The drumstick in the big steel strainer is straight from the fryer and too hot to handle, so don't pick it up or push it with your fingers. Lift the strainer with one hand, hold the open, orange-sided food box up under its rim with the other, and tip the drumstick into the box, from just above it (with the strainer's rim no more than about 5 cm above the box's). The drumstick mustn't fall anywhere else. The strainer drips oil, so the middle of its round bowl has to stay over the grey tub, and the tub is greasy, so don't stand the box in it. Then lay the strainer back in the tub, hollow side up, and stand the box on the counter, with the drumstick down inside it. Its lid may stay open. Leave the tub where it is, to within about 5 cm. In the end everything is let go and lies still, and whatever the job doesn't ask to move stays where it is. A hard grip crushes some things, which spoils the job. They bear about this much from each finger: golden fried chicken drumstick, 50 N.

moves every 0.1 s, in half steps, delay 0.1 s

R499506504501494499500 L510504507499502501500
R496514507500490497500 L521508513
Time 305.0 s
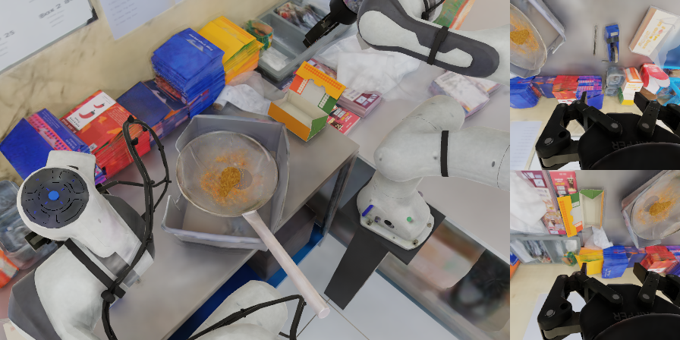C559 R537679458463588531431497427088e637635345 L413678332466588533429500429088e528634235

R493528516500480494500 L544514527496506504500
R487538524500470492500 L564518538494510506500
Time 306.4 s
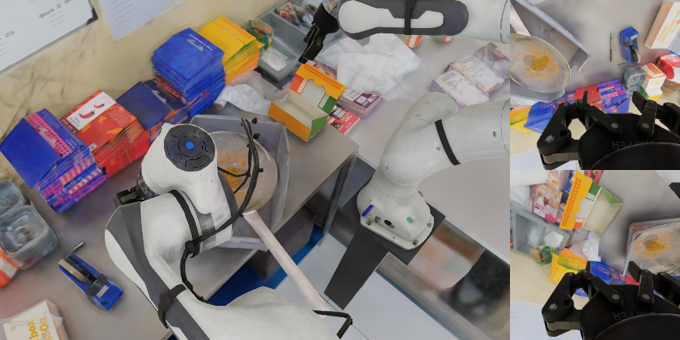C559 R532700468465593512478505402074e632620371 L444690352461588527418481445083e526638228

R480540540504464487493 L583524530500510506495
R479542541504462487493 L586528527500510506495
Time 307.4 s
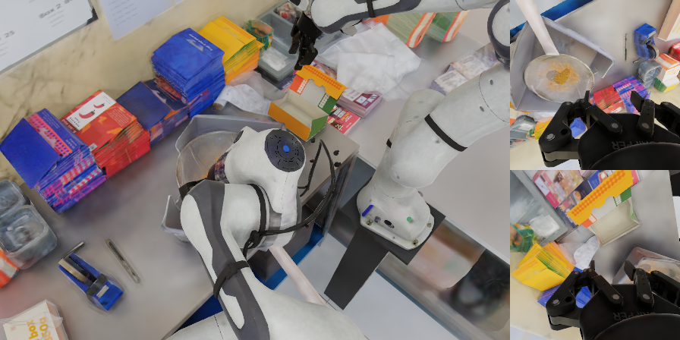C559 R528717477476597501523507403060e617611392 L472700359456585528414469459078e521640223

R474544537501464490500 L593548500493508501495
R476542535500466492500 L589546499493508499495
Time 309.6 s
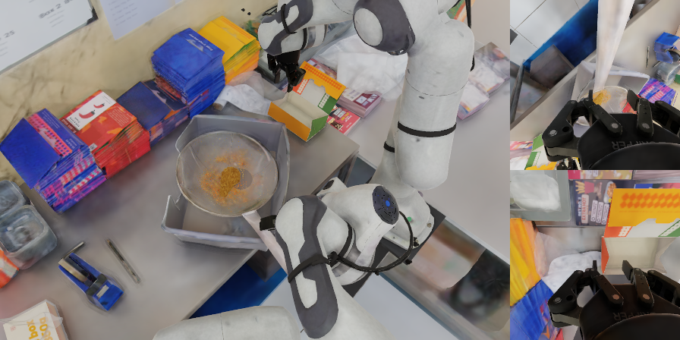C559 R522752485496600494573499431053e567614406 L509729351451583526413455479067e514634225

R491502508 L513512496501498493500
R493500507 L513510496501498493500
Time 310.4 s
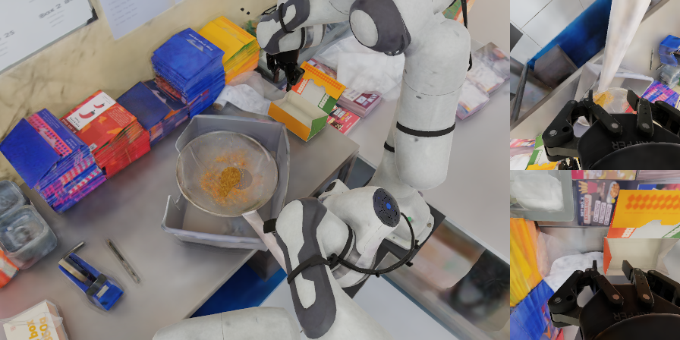C559 R522752487495600494573500432053e565614407 L512730350453584526412458477067e513634225

hold
hold
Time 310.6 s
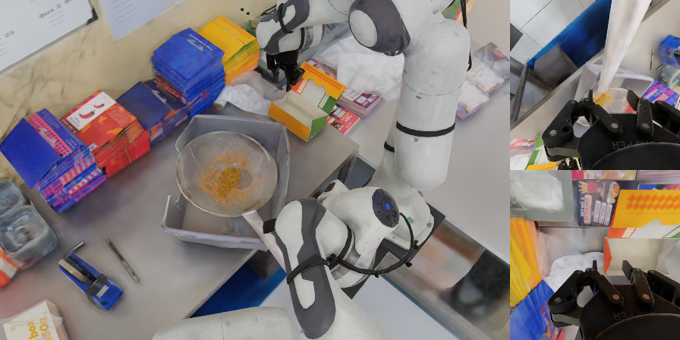C559 R522752487495600494573500432053e565614407 L511730350453584526412458477067e513634225

hold
R497514497 L499508496
R496528496 L499516490
R494550494 L496534482
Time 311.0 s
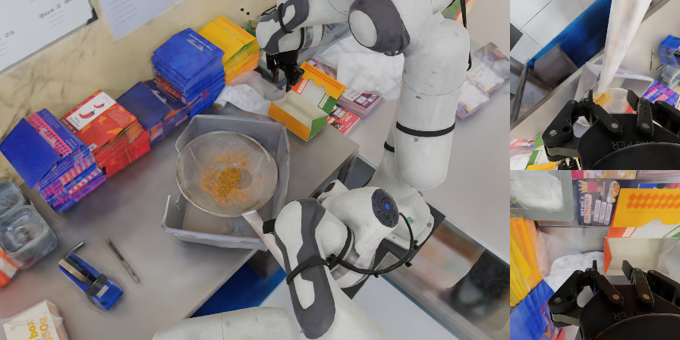C559 R521752486494600494573500432053e565615407 L511731350453584526412458477067e513634225

R499564496 L493542476
R501564499503498497500 L492542477
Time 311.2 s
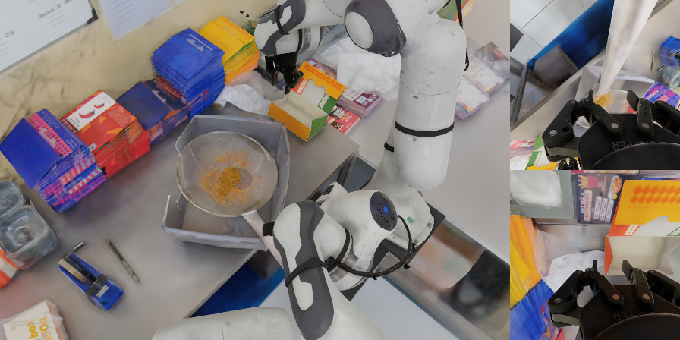C559 R520755486493600493573500431053e562616408 L511733349453585526412459477067e513634224

R503560500 L490538479
R501548501 L492532483
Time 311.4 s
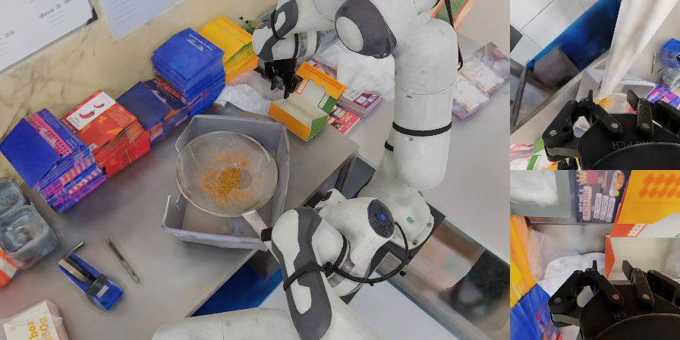C559 R520760485494600493573500432053e559618409 L510736347453584526412458477067e512633224

R500536503 L493528484
R499526504 L494526489
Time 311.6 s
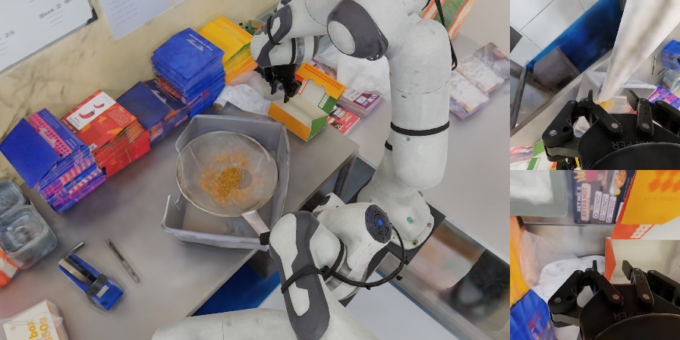C559 R520764485495600493573499432053e556619410 L509738346453584526412458477067e511633224

R499520504 L496522490e508504500
R499516504 L496520490e508504500
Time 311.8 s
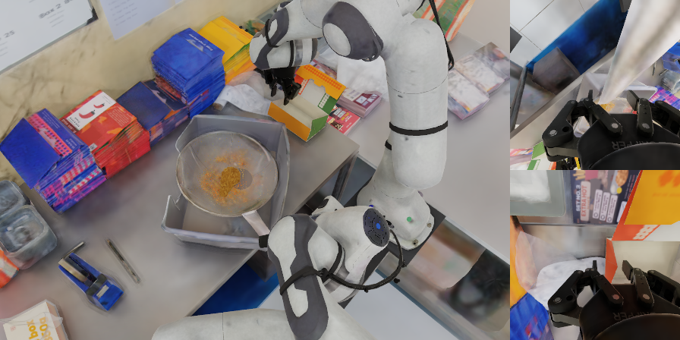C559 R520766485495600493573499432053e554620410 L509739345453584526412458477067e511633224

R499516504 L494516492
R500516503 L493514493
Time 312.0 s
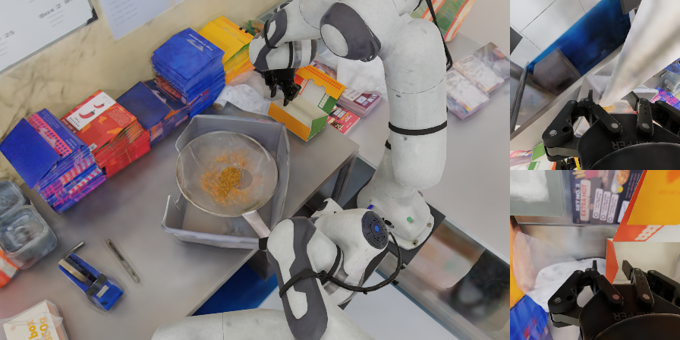C559 R520768485495600493573499432053e553621411 L509741344454585526412459477067e511633225

R500518503 L494514494
R500512503 L496512496
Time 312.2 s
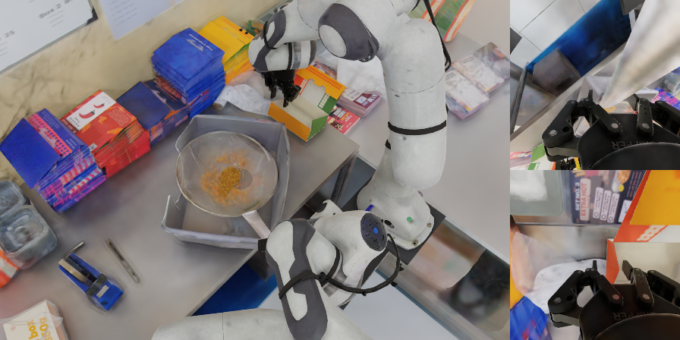C559 R520769485495600493573499432053e552622412 L508742344453585526412459477067e511633224

R499506504 L499508496
R499502504 L500506497
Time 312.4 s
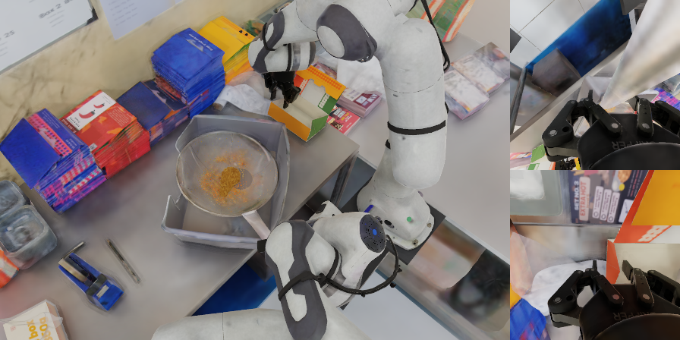C559 R520770484495600493573499432053e552622412 L508742344453584526412458477067e511633224

R499498504 L500504497
R499498504 L500504497
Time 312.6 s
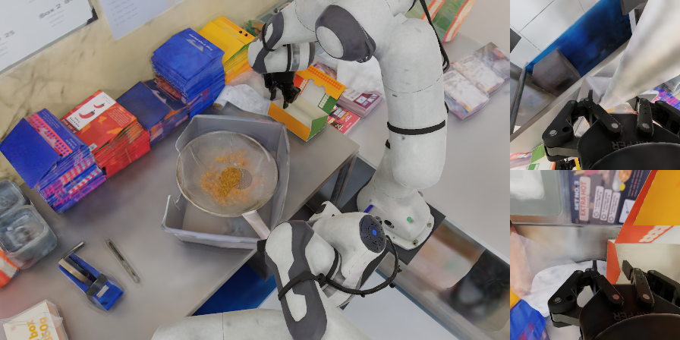C559 R520771485495600493573499432053e551623412 L508742344453584526412458477067e511633224

R500498503 L500504497
L500504497
L500504497
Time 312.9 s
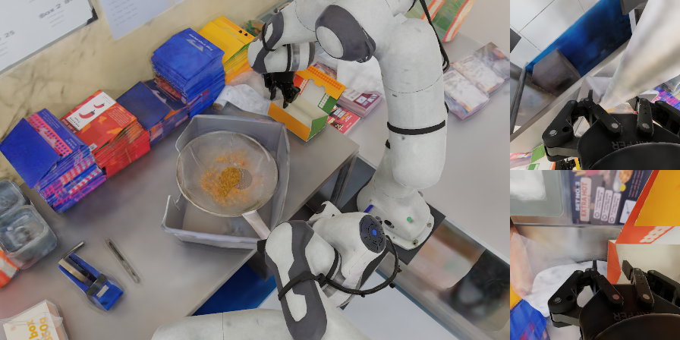C559 R520771485495600494573500432053e551623412 L508742344453584526412458477067e511633224

L500504497
L500504497
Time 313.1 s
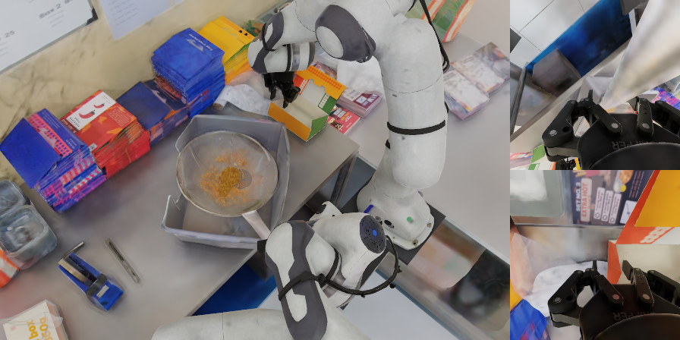C559 R520771485495600494573500432053e551623412 L508742344453584526412458477067e511633224

L500504497
hold
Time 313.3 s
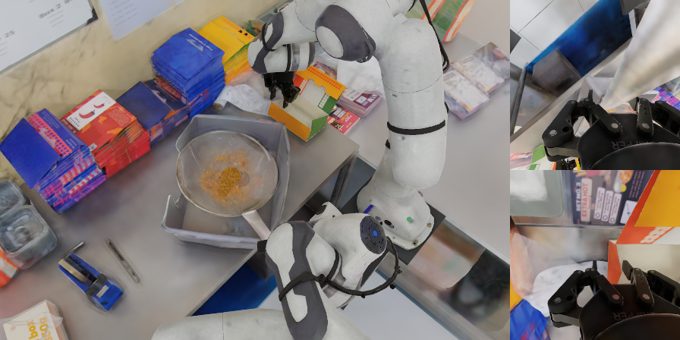C559 R520771485495600494573500432053e551623412 L508743344453584526412458477067e512633224

hold
hold
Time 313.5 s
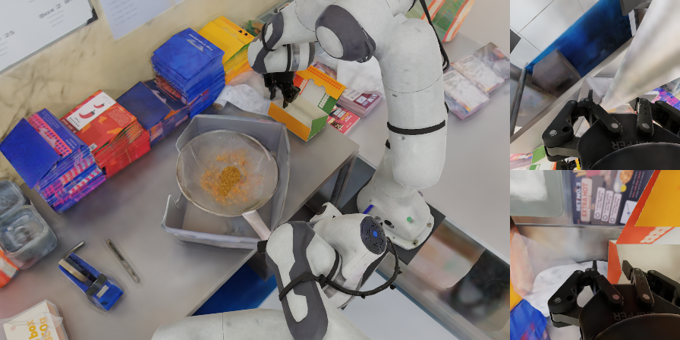C559 R520771485495600494573500432053e551623412 L508743343453584526412458477067e512633224

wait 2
R501498499500500500460 L499500501500498500460
R501498499500500500460 L499498501500498500460
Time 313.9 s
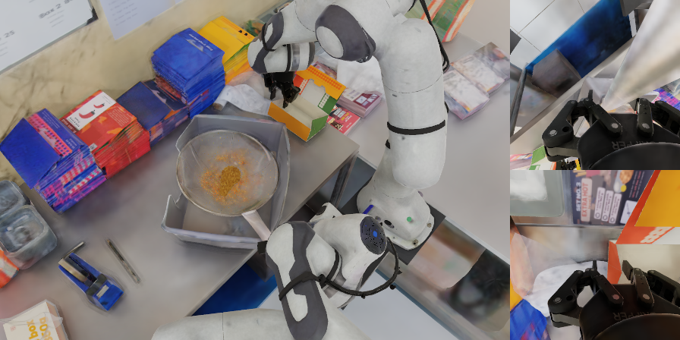C559 R520771485495600494573500432052e551623412 L508743343453584526412458477066e512633225

R501498499500500500460 L499498501500500500460
R501498499500500500465 L499498501499500501460
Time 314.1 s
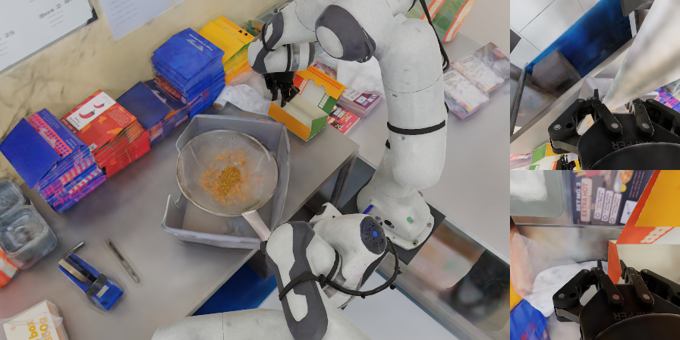C559 R520771485495600494573500432027e551623412 L508743343453584526412458477039e512633225

R501498499500500500481 L500498503500500500468
R501498499500500500488 L500496500497500500469e500500500
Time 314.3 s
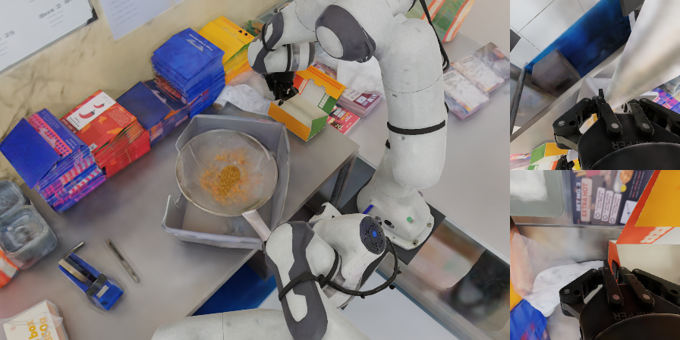C559 R520771485495600494573500432007e551623412 L508743343453584526412458476031e512633224

L500496500497502500469
L500496500
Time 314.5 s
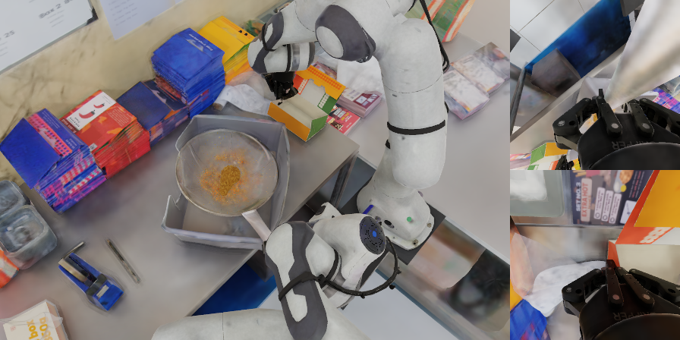C559 R520771485495600494573500432002e551623412 L508743343453584526412458476031e511633225

L500496500
L500496500
L500496500
L500496500
L500496500
L500496500
L500496500
L500496500
L500496500
L500496500
L500496500
L500496500
L500496500
R500484500 L499482501
R500468500 L499470501
R504440499500504500498 L499442501
R504414493499508499498 L497414503
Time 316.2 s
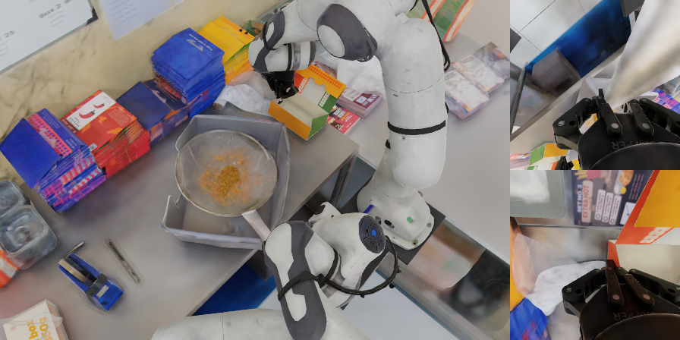C559 R520769486495600495574501433002e553622412 L508743343454585525412459476031e511633224

R510386484497518500498 L496376507
R516366479496526501498 L489342514504504507490
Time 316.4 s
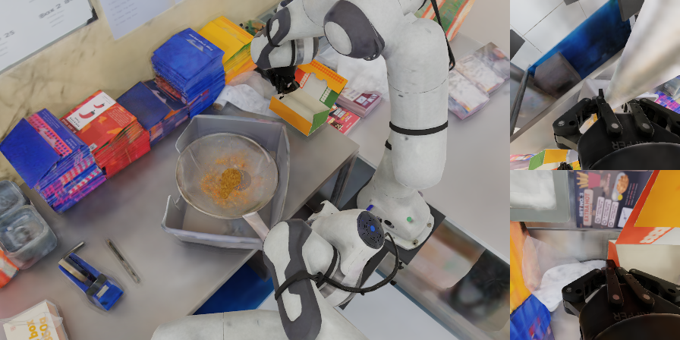C559 R521763487496600496573500431002e557619410 L508741342455587522411460476031e509633224

R513398476494522503498 L489358520508506509490
R517394472494526503498 L476344527513508510490
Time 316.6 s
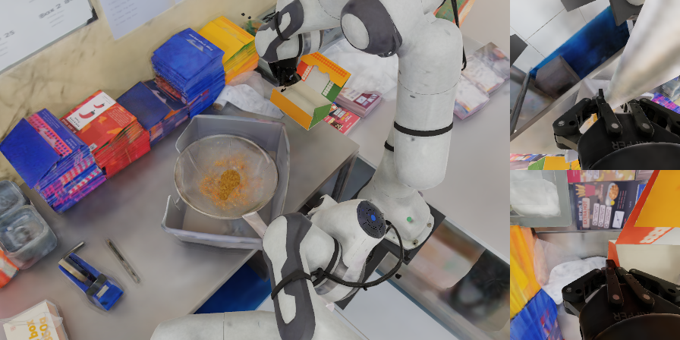C559 R522754487496600497569500427002e564615408 L508735341456588519411461477031e506634221

R523392475496530501498 L459334527513510510490
R516418482499526499498 L460358523513510510490e502586436
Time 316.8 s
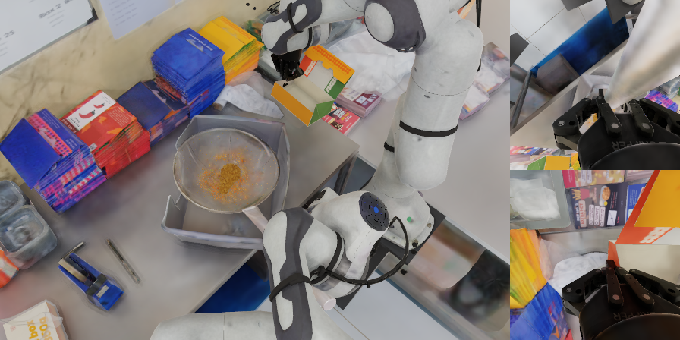C559 R524747486496600496565500424002e574612406 L508728342456588520411461477031e505637218

R511418475497530500498 L446348522511512509490e504588439
R511420469497534500498 L431342521513514510490
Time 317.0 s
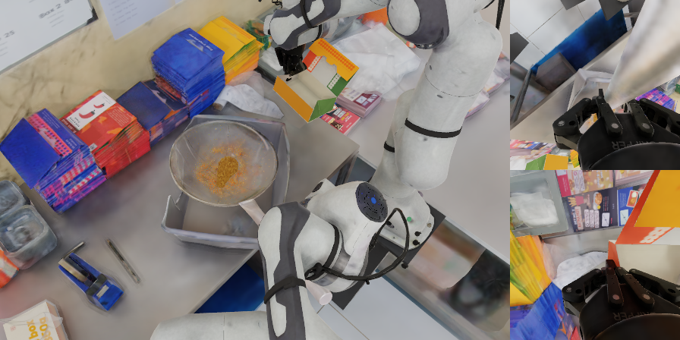C559 R526741485495600497559500419002e582610405 L506722343457588521410462478031e504640215

R510440476499528499498 L438360517511510511490
R504452467499532499498 L435360517513508510490
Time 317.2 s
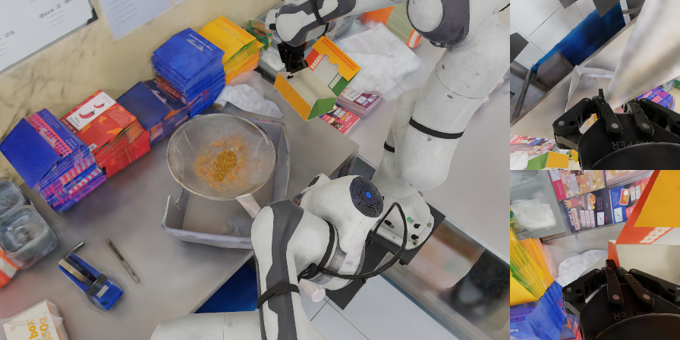C559 R527736483495600496553499415002e590609404 L502716344458588523410462481031e503643213

R504464459500538497498 L433362515511508511490
R506474463500534494498 L439374515511508511490
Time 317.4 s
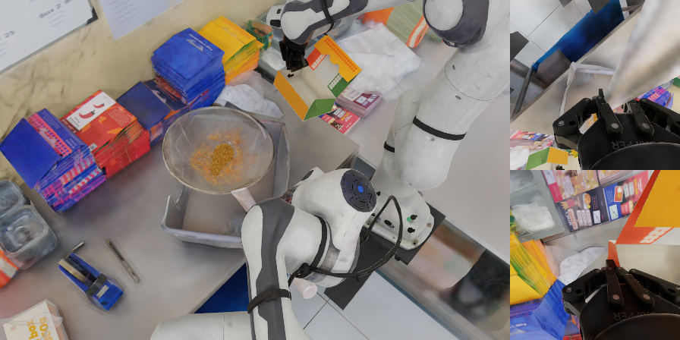C559 R527733480494600496547499412002e595609403 L499711345459588524409463482031e503646211

R504480453500540494498 L436374513511508511490
R504482448500544494498 L434376510511508511490
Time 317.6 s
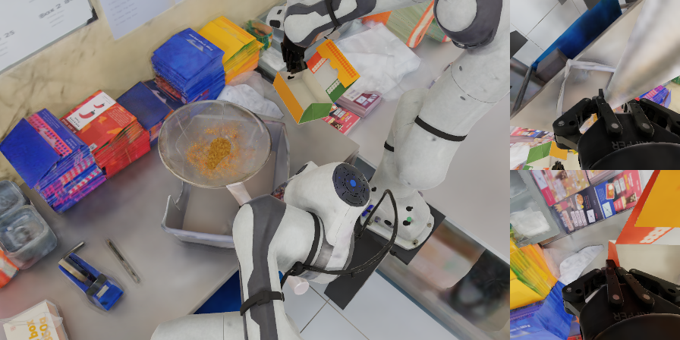C559 R526732477495600497539499408002e599609401 L496707346460588525409463483031e503647210

R504484436501550493498 L429382508511508511490
R504484428501554493498 L428388507510508510490
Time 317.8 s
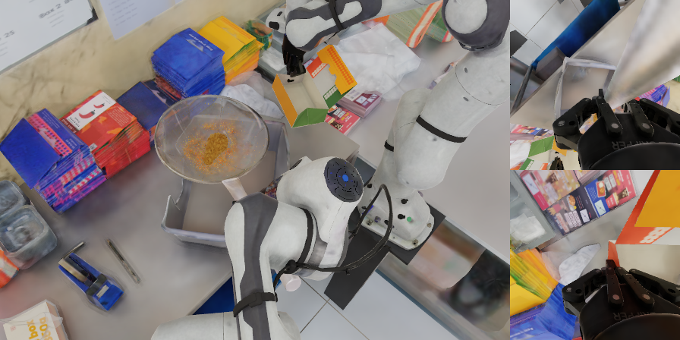C559 R526732473495600497529498404002e601609400 L493703347460588526408463485031e504648210

R500484421501554493498 L426398505510508510490
R497486418503556494498 L425404504511510511490
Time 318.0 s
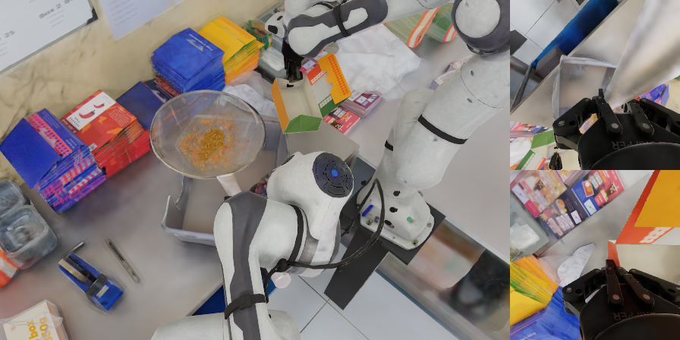C559 R526732468496600497520498402002e604609398 L490701347461588527408464486031e504648210

R490488417503554494498 L425408504511510511490
R486490421503550494498 L426412505513510513490
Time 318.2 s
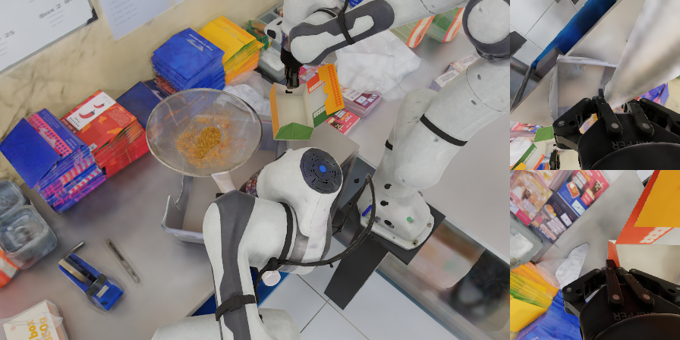C559 R524731460497600498503498400002e607609395 L486698348462589527407464488031e504648210

R489492438503540494498 L435418505514508511490
R490492450503534494498 L443424506514508511490
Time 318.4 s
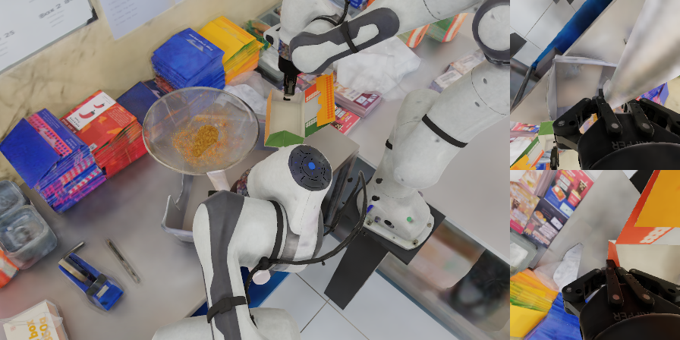C559 R523731453497600498492498400002e609609393 L483697348463589527407464490031e505648210

R492494463501530496498 L449428506516506513490
R492494469501526496498 L453430504516506513490
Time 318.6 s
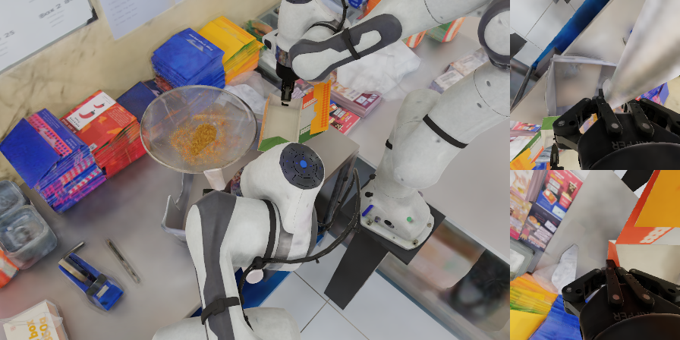C559 R521731449498600499485499401002e610609392 L481696348464589527407465491031e505648210

R492494475501524496498 L456430504514506514490
R492492480500520497498 L458432503514504514490
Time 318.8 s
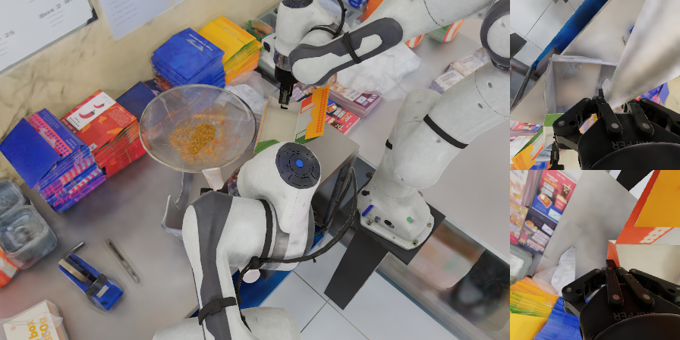C559 R521732446498600500480499402002e611609391 L480696348464589528407465491031e505648210

R492492483500518497498 L460432503514504514490
R493492484499516499498 L462432501516504513490
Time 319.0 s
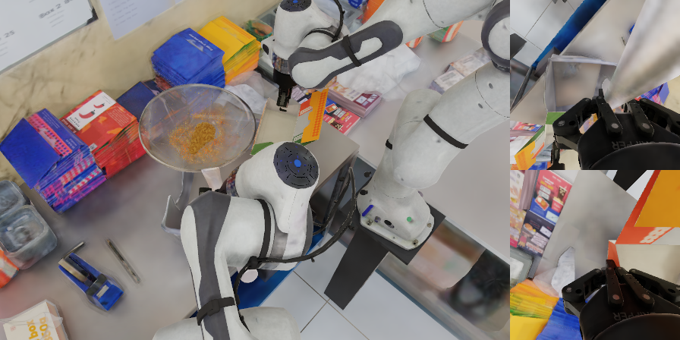C559 R520732445499600500477500403002e610609391 L480696348464589528407465491031e505648210

R492492483499516499498 L463432503516504513490
R492492480499516499498 L463432503516504513490
